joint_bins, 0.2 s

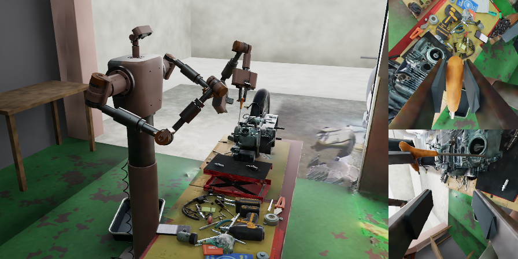R joints 159 -94 -111 -71 67 98 51, 497 37 534, 5 78 -63, 1 -63 -78, 47. L joints -150 -102 103 -85 -41 127 2, 557 155 549, 3 -48 -88, -77 -57 28, 19. Camera 935 -1683 1049, -32 88 -34, 94 34 0

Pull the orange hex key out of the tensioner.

128 128 128 128 128 128 128 155 144 114 125 116 142 125 51 17
